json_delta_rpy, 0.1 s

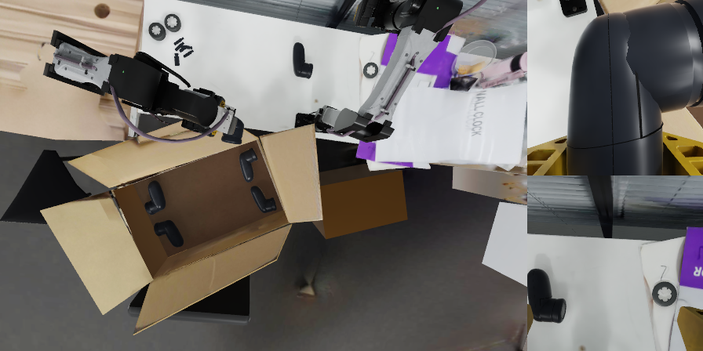R 274 -355 288, 45 1 -89, 0 -100 -1, 94. L -55 63 315, -7 -44 -89, -98 22 -3, 47. Camera -115 -35 942, -13 -7 -99, 11 -99 6

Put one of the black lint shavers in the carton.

{"left": {"position": {"x": -12.8, "y": -4.3, "z": -5.7}, "rotation": {"roll": 0.3, "pitch": -0.2, "yaw": -2.5}, "grip": 0.03}}
